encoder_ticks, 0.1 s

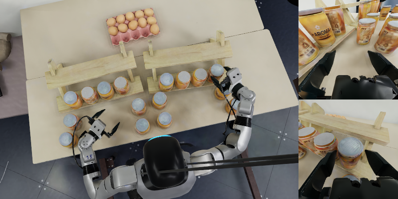R joints -26 -61 -15 25 35 26 52, 356 -318 124, 82 40 -40, 44 -90 0, 69. L joints 1 39 12 -8 -22 3 -53, 257 176 57, 63 -72 -29, -77 -63 -10, 82. Camera 12 48 1270, 24 -4 -97, -17 -99 0
1756,1352,1872,2331,2442,2349,2638,69,2062,2488,2187,1956,1796,2082,1442,82

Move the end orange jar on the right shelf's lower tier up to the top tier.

1704,1387,1922,2382,2407,2320,2623,68,2062,2488,2187,1956,1796,2082,1442,82
